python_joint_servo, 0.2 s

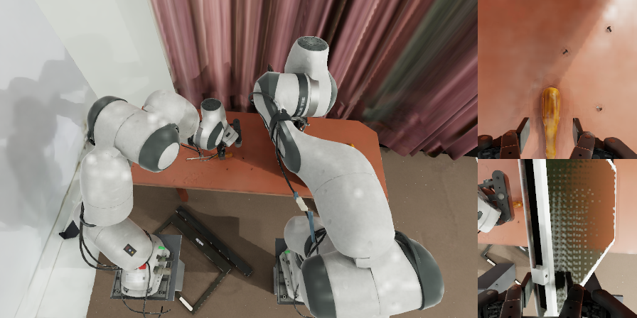R joints -7 -39 20 -138 17 100 5, 336 -172 392, -2 7 -100, 0 -100 -7, 42. L joints -36 22 4 -134 -15 158 64, 449 32 41, 1 -8 -100, -99 -12 0, 55. Camera -180 -41 1171, 47 0 -88, 3 -100 2
right.servo_j([-0.127, -0.677, 0.351, -2.413, 0.294, 1.746, 0.083])
right.gripper.move(0.042)
left.servo_j([-0.625, 0.385, 0.077, -2.337, -0.254, 2.758, 1.119])
left.gripper.move(0.055)

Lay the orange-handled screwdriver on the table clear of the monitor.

right.servo_j([-0.127, -0.653, 0.341, -2.389, 0.295, 1.763, 0.053])
right.gripper.move(0.003)
left.servo_j([-0.609, 0.407, 0.061, -2.333, -0.256, 2.775, 1.154])
